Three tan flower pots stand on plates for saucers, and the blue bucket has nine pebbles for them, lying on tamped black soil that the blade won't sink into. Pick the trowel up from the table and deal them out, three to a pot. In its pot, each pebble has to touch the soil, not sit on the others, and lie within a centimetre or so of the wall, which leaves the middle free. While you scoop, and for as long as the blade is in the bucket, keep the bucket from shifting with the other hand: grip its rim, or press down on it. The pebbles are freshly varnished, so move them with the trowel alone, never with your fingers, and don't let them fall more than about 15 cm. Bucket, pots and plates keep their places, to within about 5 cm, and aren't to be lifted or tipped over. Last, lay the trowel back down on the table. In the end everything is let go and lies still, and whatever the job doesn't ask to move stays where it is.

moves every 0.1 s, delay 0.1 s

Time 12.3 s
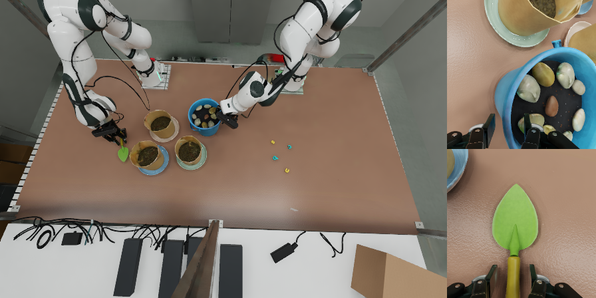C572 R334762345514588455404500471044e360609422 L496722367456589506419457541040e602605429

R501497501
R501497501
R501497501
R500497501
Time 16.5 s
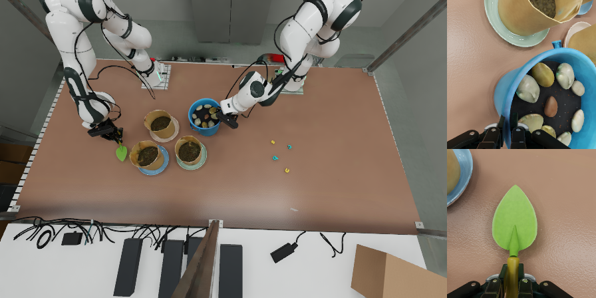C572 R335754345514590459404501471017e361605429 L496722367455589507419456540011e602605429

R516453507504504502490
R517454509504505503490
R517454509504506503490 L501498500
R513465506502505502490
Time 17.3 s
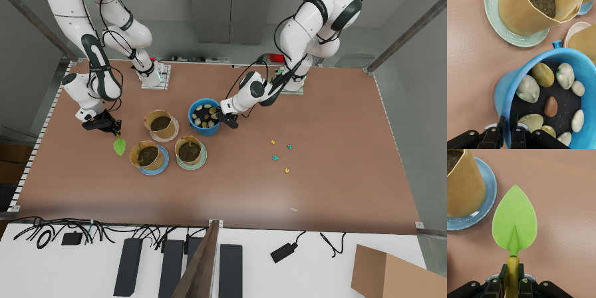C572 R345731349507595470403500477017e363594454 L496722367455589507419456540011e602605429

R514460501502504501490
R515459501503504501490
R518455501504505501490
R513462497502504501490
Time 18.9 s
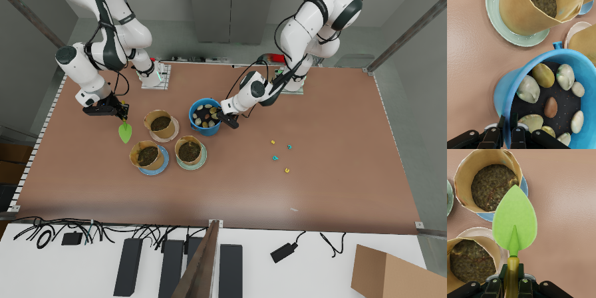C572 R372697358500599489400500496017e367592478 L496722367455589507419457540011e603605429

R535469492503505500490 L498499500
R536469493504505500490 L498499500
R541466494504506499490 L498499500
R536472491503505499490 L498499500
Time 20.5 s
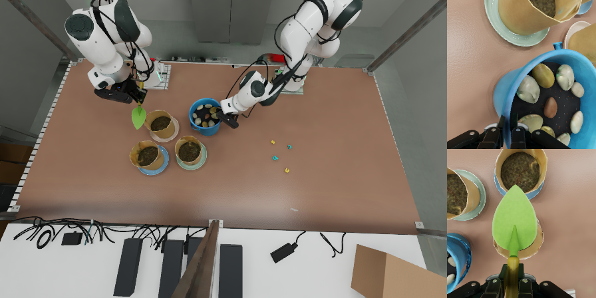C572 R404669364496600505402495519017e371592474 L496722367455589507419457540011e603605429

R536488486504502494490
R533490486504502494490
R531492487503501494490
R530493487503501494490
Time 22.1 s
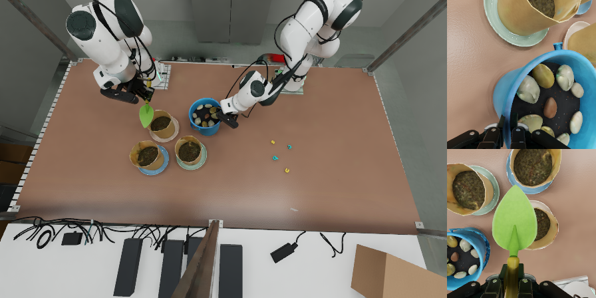C572 R416663362501599511403499524017e372592466 L496721367455589507419457540011e603605429

R502498496
R499497500
R498497503
R497498503
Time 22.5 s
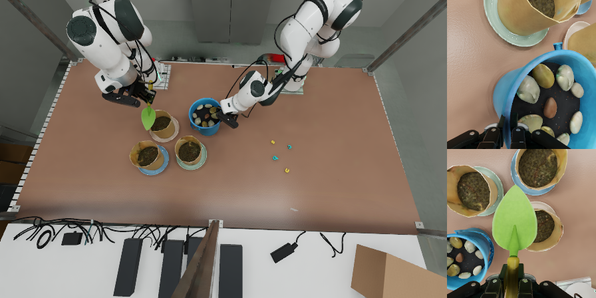C572 R417663360502599512403500523017e373593463 L496721367455589507419457540011e603605429

R497499503
R497500503
R497500503
R497500503
R498500503
R498500503
R498500503
R498501503
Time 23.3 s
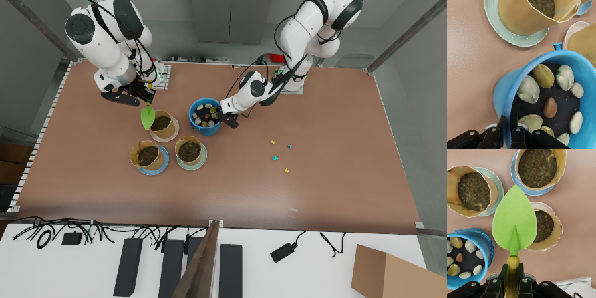C572 R417663360502599511403500523017e373593463 L496721367455589507419457540011e603605429

R498502502
R499502501
hold
hold
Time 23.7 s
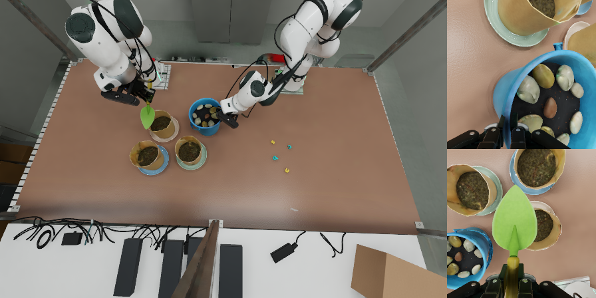C572 R417663361502599511403499523017e373592464 L496721367455589507419457540011e603605429

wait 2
R506500501499502499490
R511500504499504499490
R524501512499508498490
R534501518499512498490
R531501517498511498490
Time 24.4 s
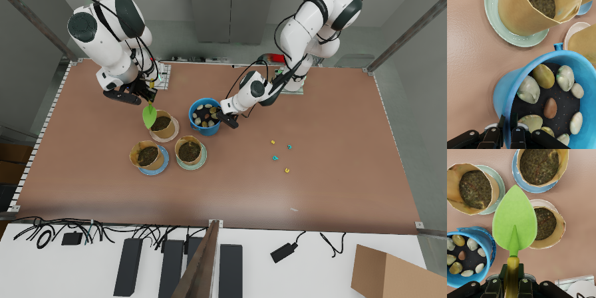C572 R420663362504599511403501526017e373592465 L496721367455589507419456540011e603605429

R534500520498512498490
R536500521498513498490 L500501500
R540500523498515497490
R544500524498516497490 L500502500
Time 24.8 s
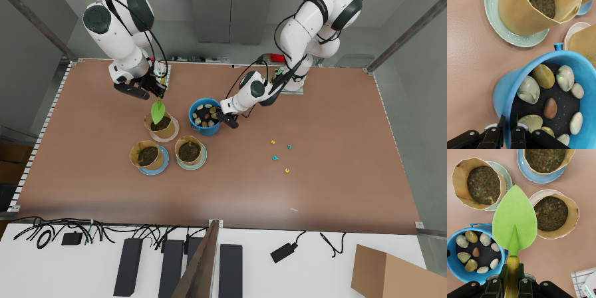C572 R431663368507599509407504536017e374592469 L496721367455589507419456540011e603605429

R545500525497516497490 L500502500
R544500525497516497490 L500503500
R544500524497516497490 L500503500
R543500524497517496490 L500503500
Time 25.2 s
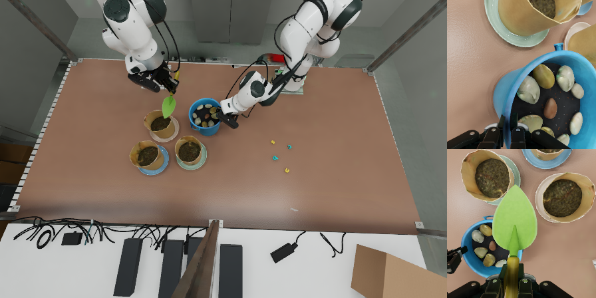C572 R444663374511599505413508548017e374592474 L496722367455589507419456540011e603605429

R543500523498517496490 L500502501
R544499523498517496490 L500502501
R544499523498517497490 L500502501
R545498523497516497490 L500502501
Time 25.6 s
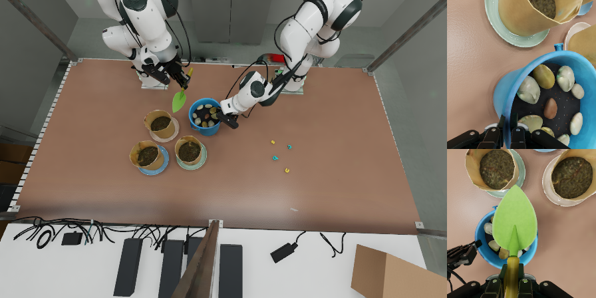C572 R457664381515599500422512561017e375592477 L496722367455589507419456540011e603605429

R545502523497516496490 L500502501
R544505523497516496490 L500502501
R534505518498513497490 L500502501
R527513515498511497490 L500502501
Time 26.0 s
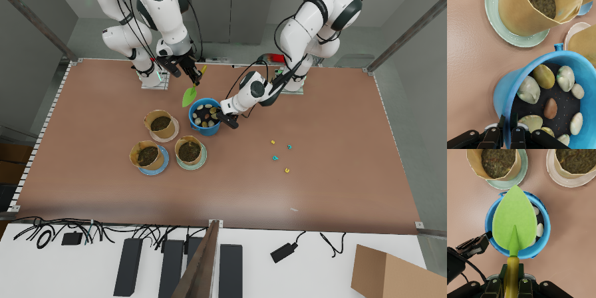C572 R470665387517598495431516571017e377593479 L496722367455589507419456540011e603605429

R524520511498510498490 L500502501
R520530508499509498490 L500502501
R518537508499508499490 L500502501
R516541506499507499490 L500502501
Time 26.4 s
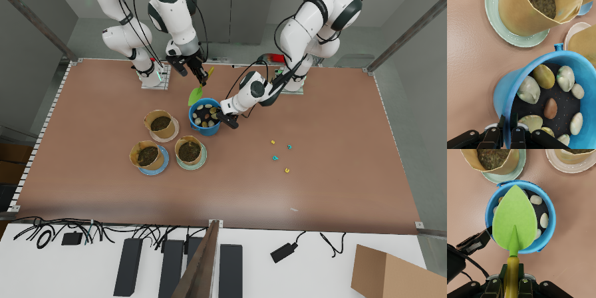C572 R477672391519598491438519576017e378593480 L496722367455589507419456540010e603605429

R517543505500506499490 L500502501
R518544504500505499490 L500502501
R520544503500505499490 L500502501
R517531501500504500490 L500502501
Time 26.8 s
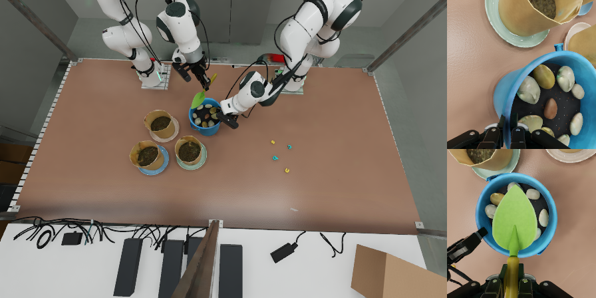C572 R479685393519597489443520579017e379593479 L496722366455589507419456540010e603605429

R517528501500503500490 L500502501
R517524500500503500490 L500502501
R517524500500503499490 L500502501
R515518500 L500502501
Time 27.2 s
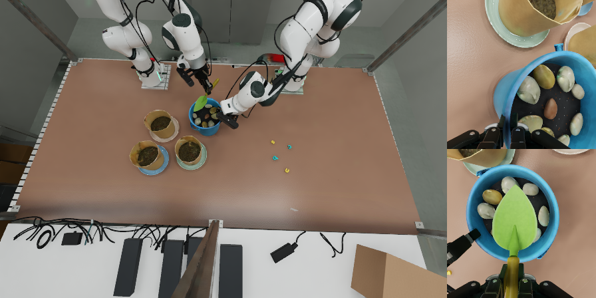C572 R481694394519597488445521581017e380593475 L496722366455589506419456540010e602605429

R515517499 L500502502
R514514499 L500502502
R514513499500502500490 L500502502
R514513499 L500502502
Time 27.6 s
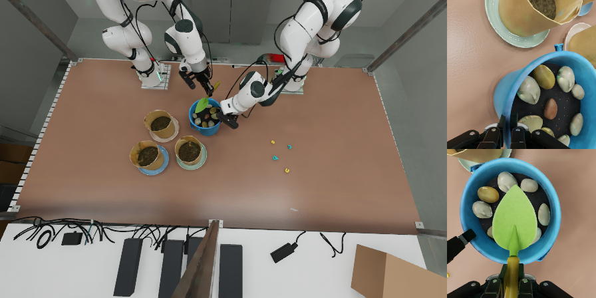C572 R482699394519597488446521581017e381593473 L496722366455589506419456540010e602605429

R514512499 L501502502
R513509499 L501502502
R513509499500502499490 L501502502
R513509499 L501502502
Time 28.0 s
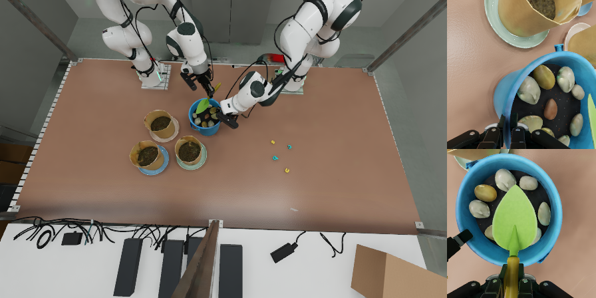C572 R483702395519597487447521582017e382593470 L496722366455589506419456540010e602605429

R513509499 L501502502
R512507500 L501502502
R512504499 L501502502
R511502499 L501502502
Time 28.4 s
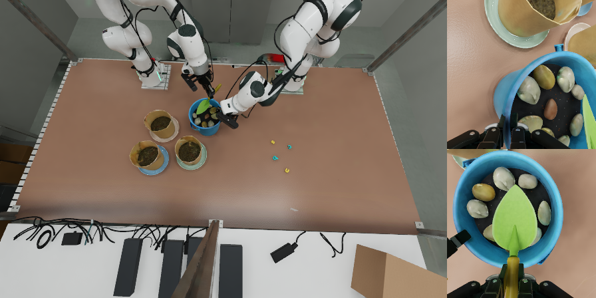C572 R484704395519597487447522582017e382593469 L496722366455589506419456540010e602605429

R511501498 L501502502
R511501499 L501502502
R511501499 L501502502
R510500499 L501502502
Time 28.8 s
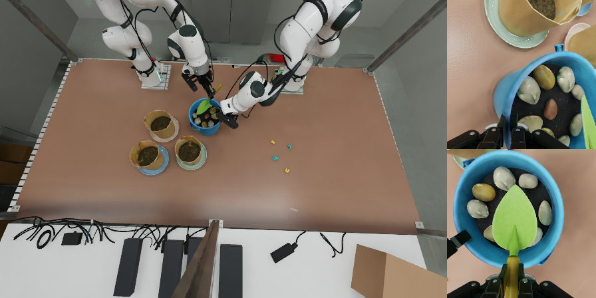C572 R484704395519597486448522583017e382593468 L496722366455589506419456540010e602605429

R508499499 L501502502
R505498499 L501502502
R502498500 L501502502
L501502502
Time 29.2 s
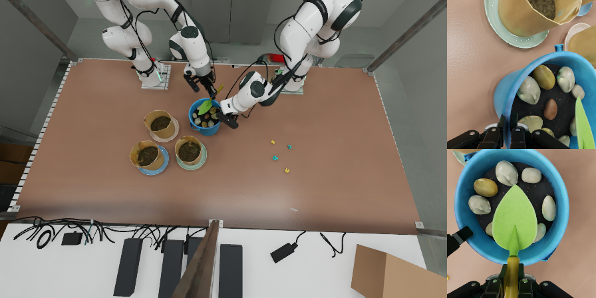C572 R487704394520597487448522583017e383594466 L496722366455589506419456540010e602605429

R498499501 L501502502
R497499502 L501502502
R497500502 L501502502
R497500502 L501502502
R497499501 L501502502
R497499501 L501502502
R498499500 L501502502
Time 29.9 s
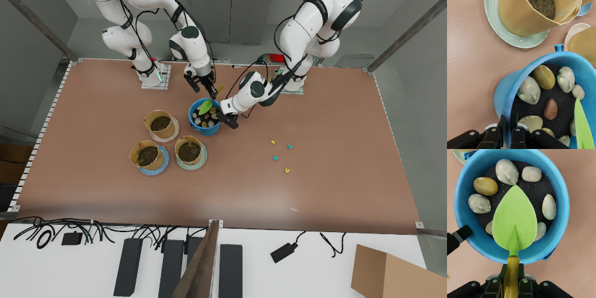C572 R487704395520597487448521583017e383594466 L496722366455589506419456540010e602605429

R498499500 L501502502
R498499500 L501502502
R498499500 L501502502
R498499500 L501502502
R498499500 L501502502
R498499500 L501502502
R498499500 L501502502
R498504499499501500490 L501502502
R499509499499503500490 L501502502
R499518499500504500490 L501502502
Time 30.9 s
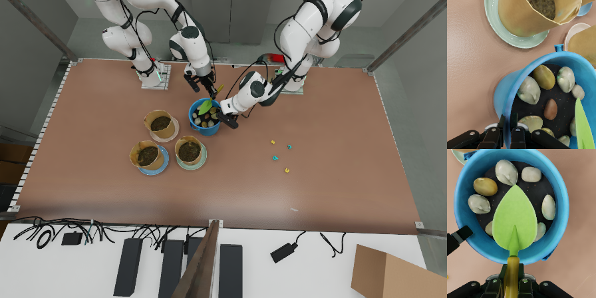C572 R487705394519597487448521583017e383594465 L496722366455589506419456540010e602605429

R500527499500504500490 L501502502
R502529500 L501502502
R506529500 L501502502
R507523501502500497490 L501501502
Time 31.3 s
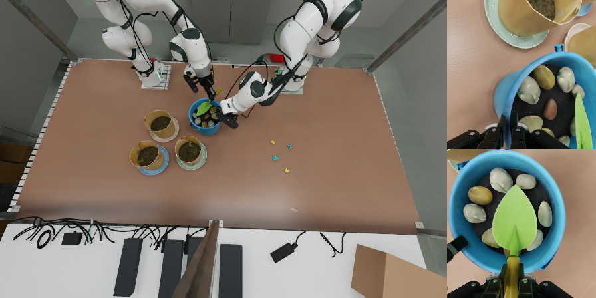C572 R484709394516597484452522585017e383594464 L496722366455589506419456540010e602605429

R508516501502500497490 L501501502
R503511500502500497490 L501502502
R498507498 L501502502
R492507497 L501501502
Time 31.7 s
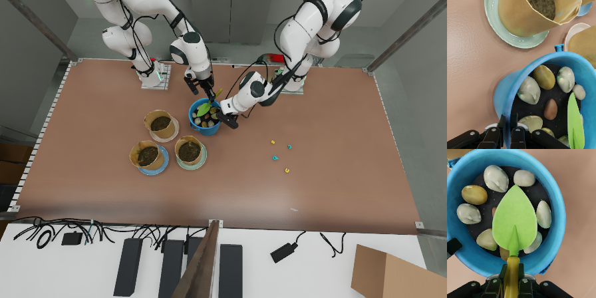C572 R484711394517597485452521585017e384594462 L496722366455589506419456540010e602605429

R487507497501499498490 L501502502
R488505498 L501502502
R489506499498499501490 L501502502
R490507500496499503490 L501502502
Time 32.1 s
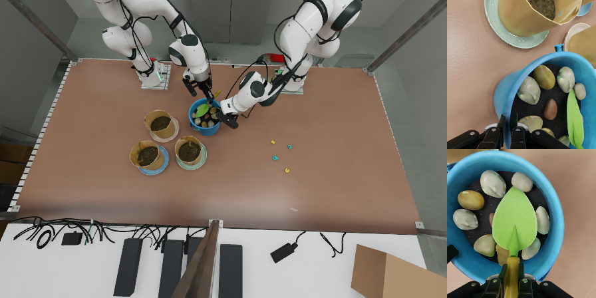C572 R482713393516598486452520586017e384594462 L496722366455589506419456540010e602605429

R490509501494499504490 L501502502
R490510502494500505490 L501502502
R493509503495500504490 L501502502
R494508502496500504490 L501502502
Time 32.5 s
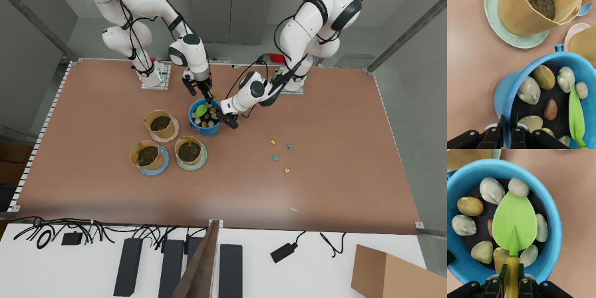C572 R480715393512598482451522584017e384594463 L496722366455589506419456540010e602605429

R493508501496499504490 L501502502
R495507501498499503490 L501502502
R496506501 L501502502
R498505501 L501501502
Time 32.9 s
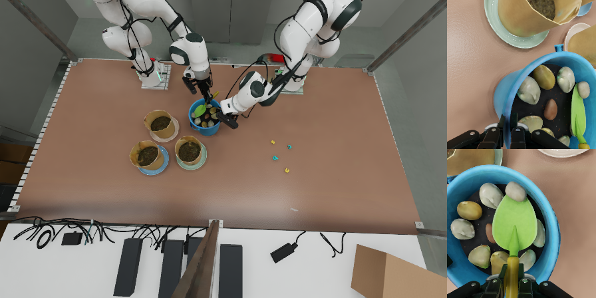C572 R478716393508597478450523583017e384594463 L496722366455589506419456540010e602605429

R499505501 L501502502
R499505501 L501501502
R499505501 L501502502
R499505501 L501501502
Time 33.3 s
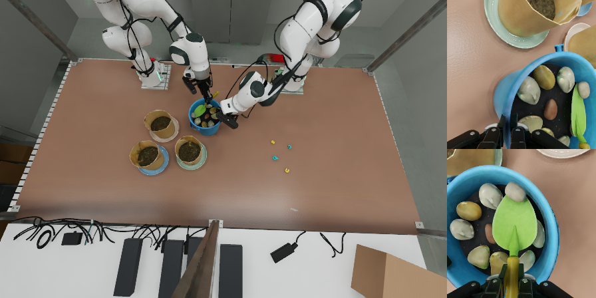C572 R478716393508597478449523583017e384594463 L496722366455589506419456540010e602605429

R499504500 L501502502
R499504500 L501502502
R500504500 L502502502
R500503500 L502502502
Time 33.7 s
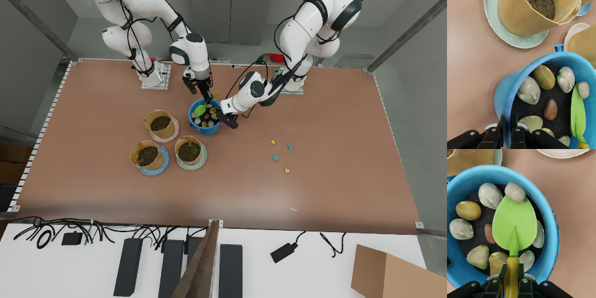C572 R478716394508597478449523583017e384594463 L496722366455589506419456540010e602605429

R500503500 L502502502
R500502500 L502502502
R500502500 L502502502
L502502502
